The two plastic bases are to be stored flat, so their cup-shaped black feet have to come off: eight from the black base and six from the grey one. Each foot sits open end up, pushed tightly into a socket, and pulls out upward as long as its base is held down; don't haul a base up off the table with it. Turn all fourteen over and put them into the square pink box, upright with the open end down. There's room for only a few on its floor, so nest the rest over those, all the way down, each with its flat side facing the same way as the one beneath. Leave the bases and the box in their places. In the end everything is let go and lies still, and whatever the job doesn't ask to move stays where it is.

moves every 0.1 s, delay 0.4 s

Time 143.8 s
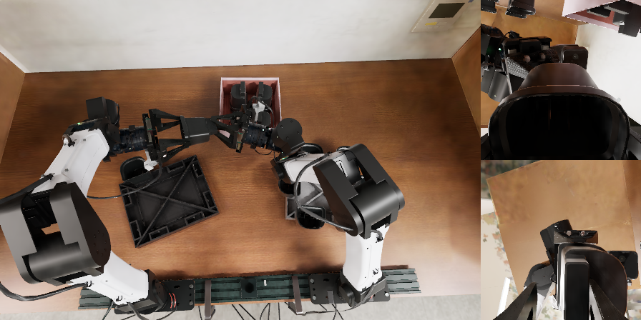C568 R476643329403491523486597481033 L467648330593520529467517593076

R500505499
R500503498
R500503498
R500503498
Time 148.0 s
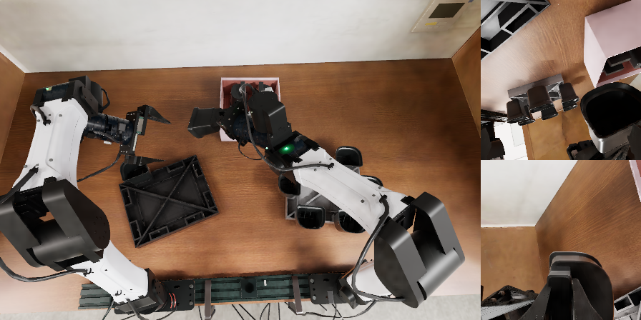C568 R479646337438550560552584484012 L451655325567573512520466592095

R544476542504496460490 L441524477504542542500
R548490539500492460490 L453521483502531532500
R551504535496489460490 L465520488500522523500
R540525530497490467490 L477511493500513515500
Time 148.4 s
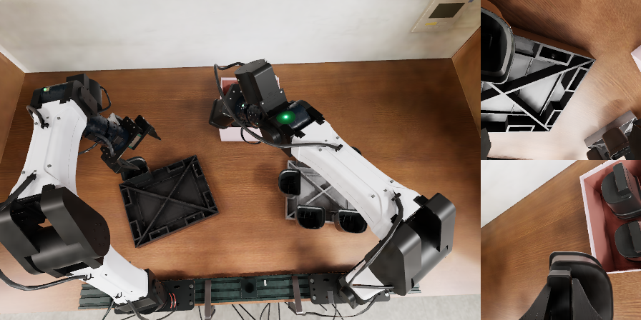C568 R490643343466571562585551487012 L436664320536593505568471567095

R526540528499491476490 L484502496500507510500
R513536518502494485490 L488496500502503507500
R508531510502496491490 L490495501502502506500
R508519505501499494490 L491495501502501505500
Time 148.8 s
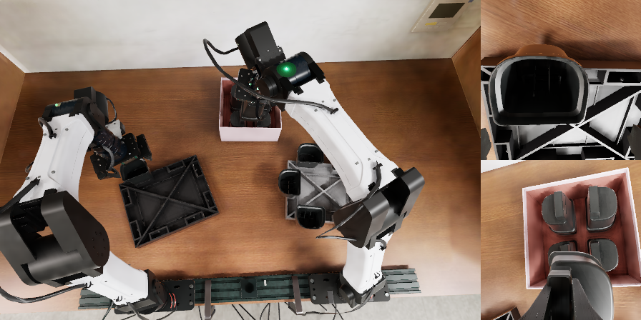C568 R507647350493586551599512492012 L425673315511599500590490543095

R509506503501500495490 L492495501502500505500
R508498505503501497490 L494495501502500504500
R509497505503501497490 L495496500502500503500
R509497504502501497490 L497498500
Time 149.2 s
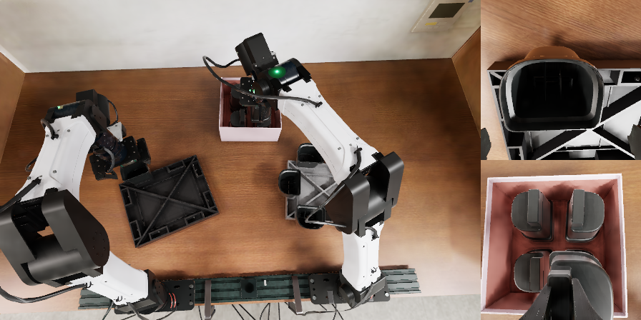C568 R510659355501587550600499499012 L423674314508600499592493539095

R509495504502501497490
R506495504502501498490
R505495503
R504496502
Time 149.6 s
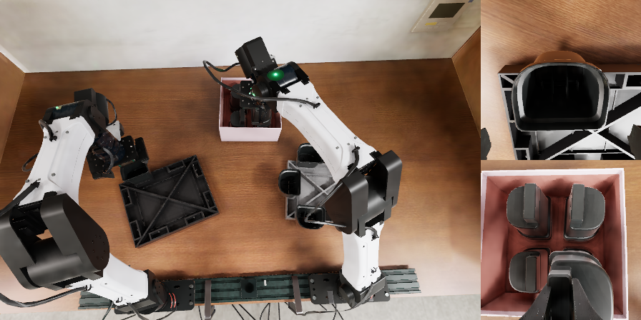C568 R510661355502587550600498500012 L422673315504600501592496538095

R503496502
R501496501
R500496501
R499496500
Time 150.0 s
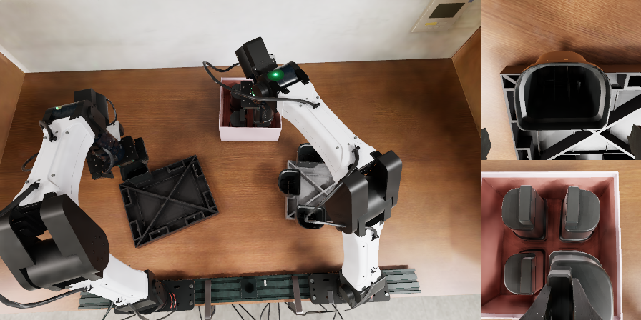C568 R512661355504586551600496500012 L421673315504600501592496538095

R499496500
R499497500
R499497500
R499497500
R499497500
R499497500
R499497500
R499497500
R499497500
R499497501
R499497500
R499497500
R500498501 L501503500
R500499501501499501490 L500506500499500500500
R501499501502499502490 L500508499
R502501500 L500509500
R504506496 L501511499498500499500
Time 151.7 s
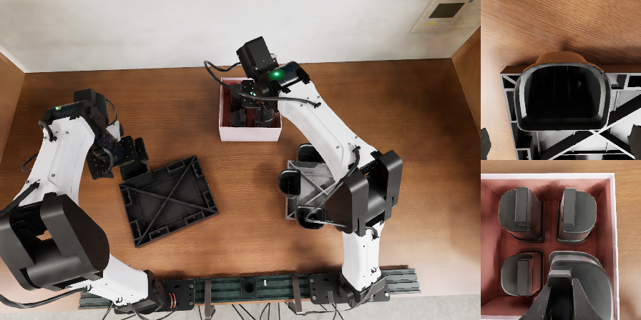C568 R512661356504586551600495499012 L421673315504600501592496538095

R504511496498498501490 L501512499497500499500
R503514496497498501490 L501514499497500499500
R503513495497498500490 L500513500497500499500
R502514495497498500490 L500514498496500499500
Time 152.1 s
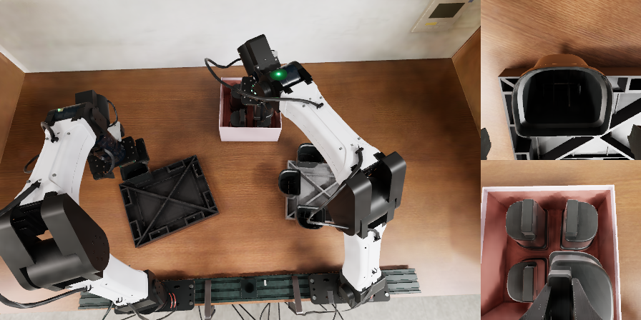C568 R512658357502584555600498499012 L421674315503600502592496538095

R502515494497498500490 L500516498497500499500
R502517494497498499490 L501518498497500499500
R502518494497498499490 L501519497496500499500
R502518494497498499490 L501518498496500499500
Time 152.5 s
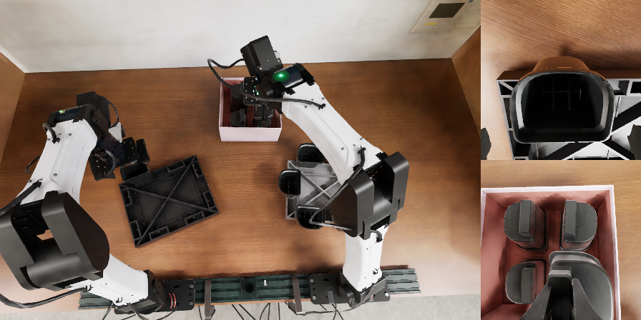C568 R512659358501584555600499499012 L421675315503600502592496538095

R502517493497498499490 L500517498496500499500
R502516494497499499490 L500515498497500499500
R502517494497499500490 L500514498
R502518495497499500490 L501513498
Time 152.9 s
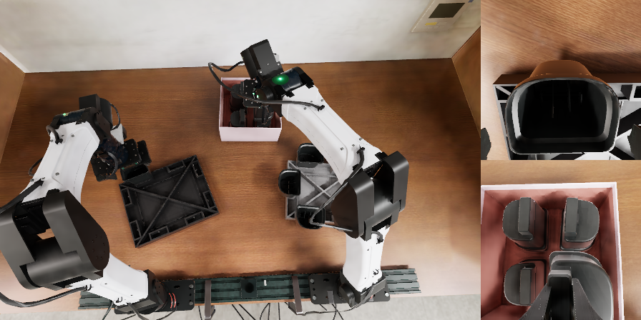C568 R512662358501583555600499499012 L421678315503600503592496538095

R502520494497499499490 L501512498
R502519494497499499490 L500512498
R503518494497499499490 L500512498497500500500
R502518494497499499490 L501512498
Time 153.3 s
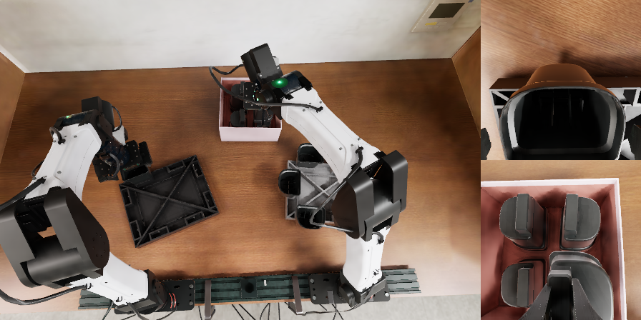C568 R512664358501583555600499499012 L421680315503600503592496538095

R502518494496499499490 L501511497497500499500
R502519494496499499490 L501510497497500499500
R501521494496499499490 L501509498497500499500
R501524494496499499490 L500508498497500499500
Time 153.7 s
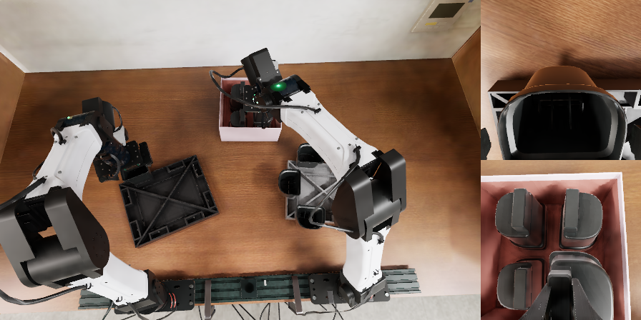C568 R512667358501583555600500499012 L421681316503600503593496538095

R501525493495499498490 L500507499
R501526493495499498490 L500504499
R501527493495499498490
R501530493494499498490
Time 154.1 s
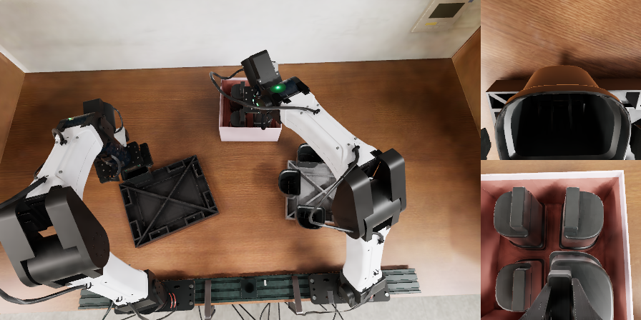C568 R512668358500583556600500499012 L421682315503600503592496538095

R501531493494499498490
R500532493494499498490
R501535492493499497490
R500537492493499497490
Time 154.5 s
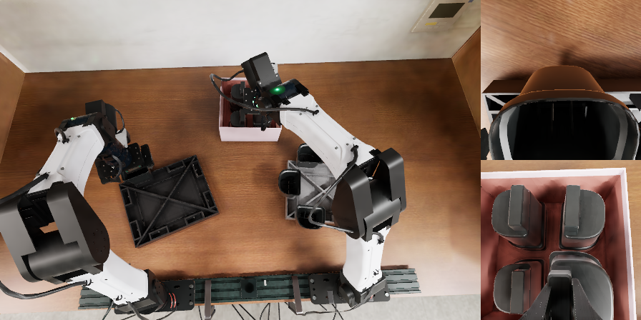C568 R512669358500583556600500499012 L421684315504600501592496538095

R500536493493499497490
R501536493493499497490
R501536493494499497490
R501537493495499498490
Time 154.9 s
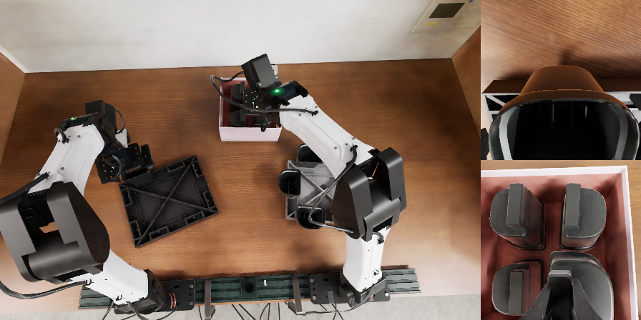C568 R512670358500583556600500499012 L421684315504600501593496538095

R503537492494499497490
R500500500500500500490 L500500500
R500500500
hold
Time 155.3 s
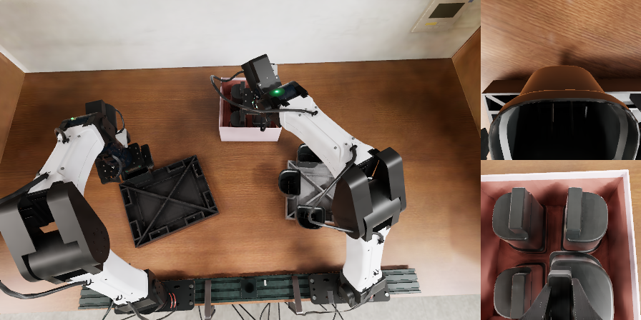C568 R511670359499582558600501499012 L421684315504600501593496538095

hold
R498489502501500501490
R496476505503500502490
R497472504502500501490
R499475501500499500490
R502479498498499499490
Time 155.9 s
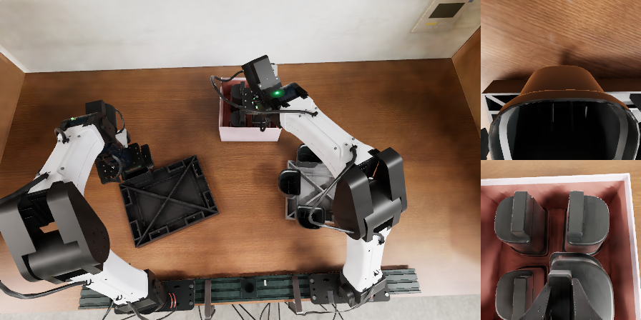C568 R511670359499581559600502499012 L421684315504600501593496538095

R503480496497499499490
R499486493496499498490
R494492490495498498490
R491503485495499498490
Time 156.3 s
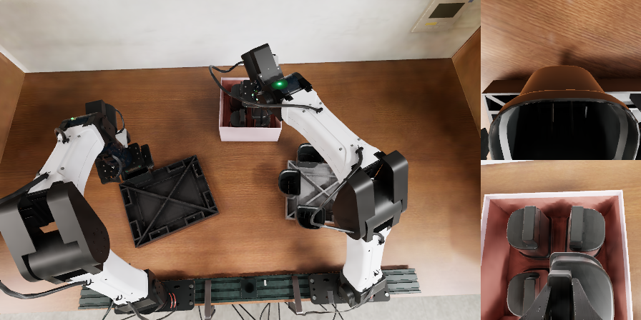C568 R511662360499581559600502499012 L421684315504600501593496538095

R489511481496499498490
R490513484497500499490
R495513487497500498490
R500510493
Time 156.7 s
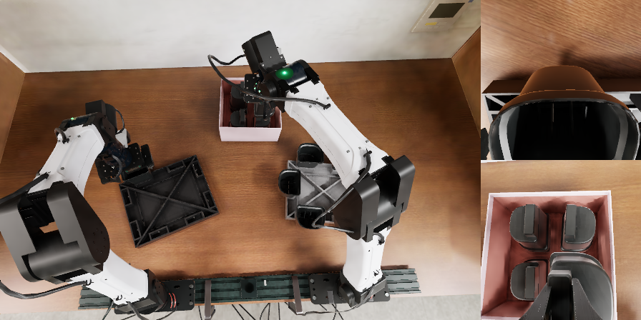C568 R512655357500583556600500500012 L421684315504600501593496538095

R502509494
R501509494
R501509494
R500507496
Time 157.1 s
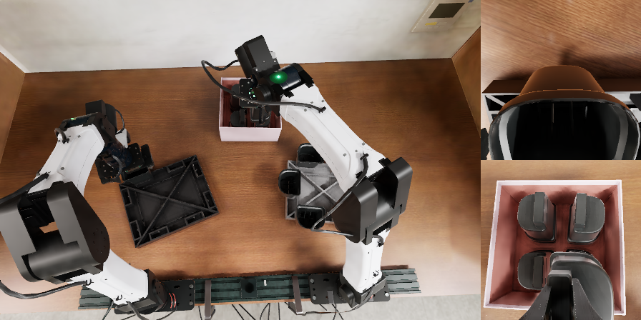C568 R509656354500584554600499501012 L422684315504600501593496538095

R499504497
R499501499
hold
hold
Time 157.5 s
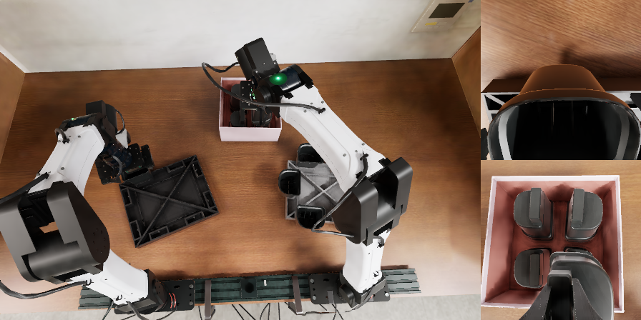C568 R510657353501585553600498501012 L422684315504600500593496538095

hold
R508505511499501500490
R515509522498502500490
R514516518497502499490
R511524513495501499490
R502529504495499498490
R496530501496498499490
